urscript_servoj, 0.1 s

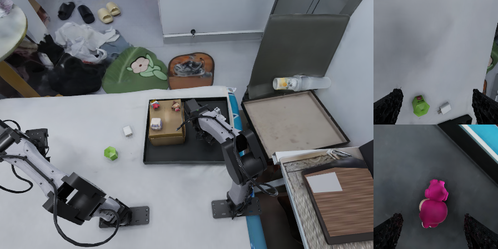R joints 23 100 68 -54 20 76, 319 -157 61, 20 -30 -93, -81 -59 2, 70. L joints 52 86 88 -68 12 -46, 238 476 227, 40 18 -90, 91 4 42, 78. Camera -111 -38 959, 48 -2 -88, -8 -100 -2
servoj([0.4048, 1.7430, 1.1909, -0.9385, 0.3574, 1.3180]) # right
rq_move(65) # right
servoj([0.9033, 1.4958, 1.5314, -1.1857, 0.2097, -0.7972]) # left
rq_move(43) # left

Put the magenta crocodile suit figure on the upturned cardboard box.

servoj([0.3827, 1.7857, 1.1374, -0.8346, 0.4468, 1.2851]) # right
rq_move(63) # right
rq_move(44) # left
